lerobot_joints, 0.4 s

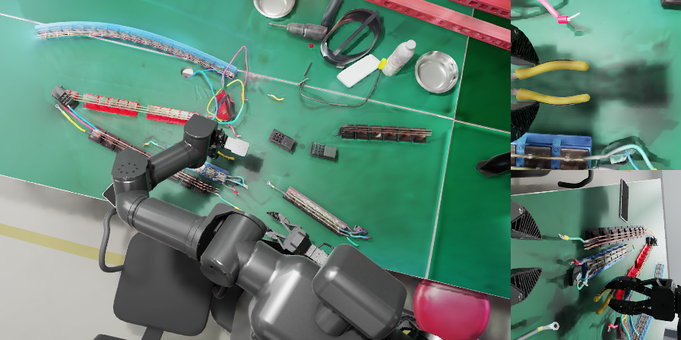R joints -1 -25 72 -90 1 0 13, 102 182 82, 5 90 -44, 100 -6 -1, 30. L joints 24 67 -15 -99 -13 22 -47, 225 466 44, 1 -5 -100, -98 -20 0, 40. Camera 77 220 1512, 10 6 -99, 54 -84 1
{"right_j1.pos": -1.3, "right_j2.pos": -24.6, "right_j3.pos": 71.8, "right_j4.pos": -90.1, "right_j5.pos": 1.4, "right_j6.pos": 0.1, "right_j7.pos": 13.4, "right_grip.pos": 29, "left_j1.pos": 24.0, "left_j2.pos": 66.6, "left_j3.pos": -15.1, "left_j4.pos": -99.1, "left_j5.pos": -13.2, "left_j6.pos": 21.6, "left_j7.pos": -47.1, "left_grip.pos": 38}

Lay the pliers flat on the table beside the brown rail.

{"right_j1.pos": -1.5, "right_j2.pos": -20.3, "right_j3.pos": 73.3, "right_j4.pos": -84.7, "right_j5.pos": 2.7, "right_j6.pos": -1.8, "right_j7.pos": 12.7, "right_grip.pos": 29, "left_j1.pos": 21.6, "left_j2.pos": 64.4, "left_j3.pos": -16.8, "left_j4.pos": -93.0, "left_j5.pos": -14.0, "left_j6.pos": 17.6, "left_j7.pos": -46.3, "left_grip.pos": 0}
